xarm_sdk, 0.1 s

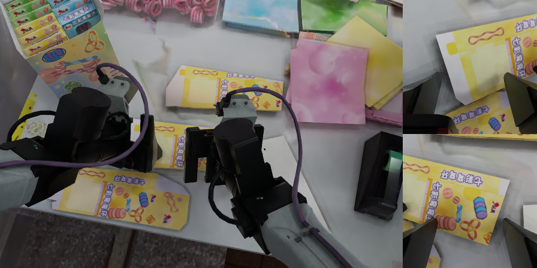R 385 31 33, 58 46 -67, 42 -88 -24, 87. L 365 175 31, 64 -27 -72, -8 -96 28, 87. Camera 157 -16 697, 37 11 -92, 28 -96 0
right.set_servo_cartesian([384.8, 30.9, 32.6, -160.3, -44.9, 11.5])
right.set_gripper_position(850)
left.set_servo_cartesian([365.3, 175.1, 30.8, 158.6, -39.5, 9.2])
left.set_gripper_position(850)

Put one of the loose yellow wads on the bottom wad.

right.set_servo_cartesian([383.0, 53.3, 34.0, -159.6, -45.1, 10.8])
left.set_servo_cartesian([370.0, 153.2, 31.2, 158.6, -39.5, 9.3])
